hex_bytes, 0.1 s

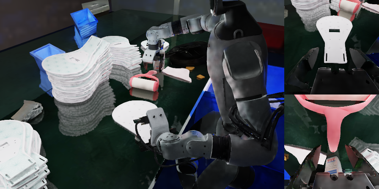R 53 476 962, 1 100 -2, -93 2 37, 63. L 26 488 520, -27 51 81, 95 -1 33, 82. Camera 521, 0 54 84, 100 0 0

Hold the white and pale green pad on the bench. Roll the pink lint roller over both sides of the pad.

7FD8008228008008003E87EC80E8068058057FA000
